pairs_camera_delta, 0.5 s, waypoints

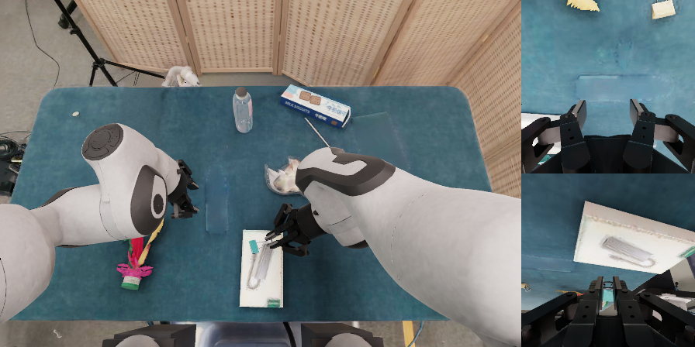R 32 161 765, -67 47 58, 29 88 -37, 11. L -166 60 776, 22 33 92, -9 -93 36, 50. Camera 873, 0 -37 -93

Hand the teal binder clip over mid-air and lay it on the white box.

R: position x=-6 y=+47 z=-4 rotation rx=+2.3 ry=-3.8 rz=-17.3 grip=-11 | L: position x=-83 y=-47 z=+59 rotation rx=-2.3 ry=-12.0 rz=-3.5 grip=+1
